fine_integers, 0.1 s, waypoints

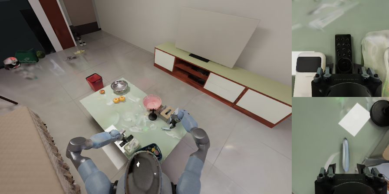R 661 -278 100, 13 25 -96, 99 -7 12, 53. L 516 212 17, 25 -24 -94, -69 -72 0, 52. Camera -74 -6 1340, 69 1 -72, 2 -100 1
66092,-27847,10014,-22020,-20749,-4129,5291,51640,21180,1750,27530,-11103,4910,5208

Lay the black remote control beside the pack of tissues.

66098,-27869,10021,-21965,-20889,-4114,5264,51611,21175,1712,27556,-11115,4834,5680
